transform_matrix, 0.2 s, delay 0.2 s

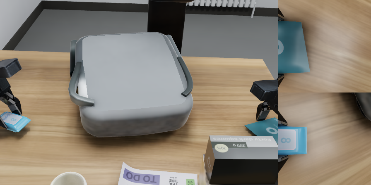R 394 -445 38, 13 35 -93, 94 -33 1, 52. L 378 281 10, 7 -19 -98, -94 -35 0, 90. Camera 1016 -82 609, -80 -1 -60, -3 100 2
right matrix: 0.299 0.945 0.133 0.394 0.876 -0.327 0.353 -0.445 0.377 0.011 -0.926 0.038; gripper: 0.052
left matrix: 0.348 -0.935 0.066 0.378 -0.917 -0.354 -0.185 0.281 0.197 0.003 -0.980 0.010; gripper: 0.090

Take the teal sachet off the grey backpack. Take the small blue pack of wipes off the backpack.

right matrix: 0.302 0.945 0.127 0.391 0.876 -0.327 0.354 -0.444 0.375 0.004 -0.927 0.023; gripper: 0.042
left matrix: 0.344 -0.936 0.073 0.383 -0.917 -0.352 -0.188 0.280 0.202 -0.003 -0.979 0.001; gripper: 0.084
